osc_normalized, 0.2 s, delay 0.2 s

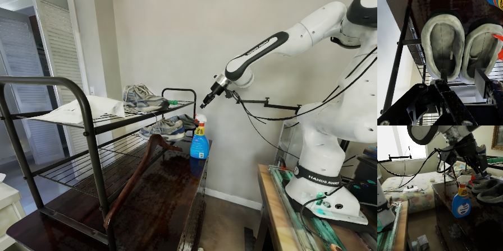R 529 -224 305, 59 -1 -81, 3 100 2, 41. Camera 324 576 405, 34 -90 -28, -93 -36 4

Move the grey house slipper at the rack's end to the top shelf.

[0.008, -0.056, -0.017, -0.004, -0.001, -0.018, 0.07]
